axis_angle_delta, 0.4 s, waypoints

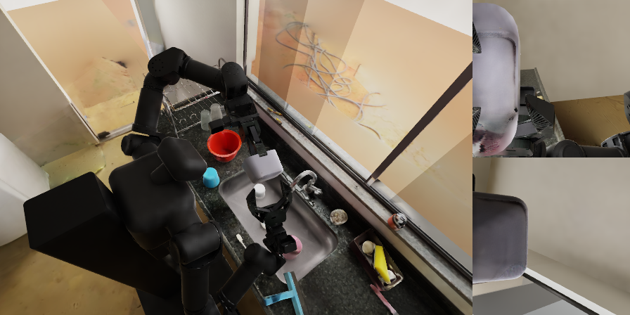R 290 -191 523, 14 55 82, 97 -25 0, 94. L 291 -168 544, -24 -91 -33, 9 32 -94, 54. Camera -12 -460 1181, 33 49 -81, 83 -56 0

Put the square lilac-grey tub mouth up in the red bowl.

right position: -0.1 -0.2 0.3; rotation: -0.03 -0.07 1.00 0.2; gripper: 9.5
left position: 0.2 0.3 0.6; rotation: 0.78 -0.63 0.03 0.6; gripper: 8.6
